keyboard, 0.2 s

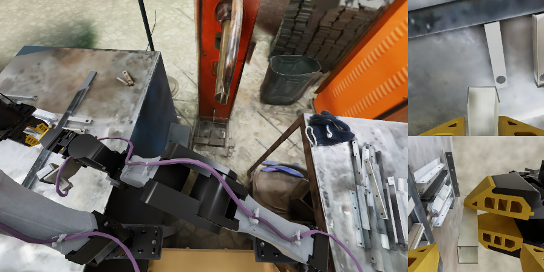R -414 424 197, -95 1 32, -1 -100 2, 56. L -475 430 218, 2 100 -5, 31 4 95, 18. Camera 539, -1 89 45, 100 1 0

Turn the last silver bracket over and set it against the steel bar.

R> a6 w2 x1 L> x7
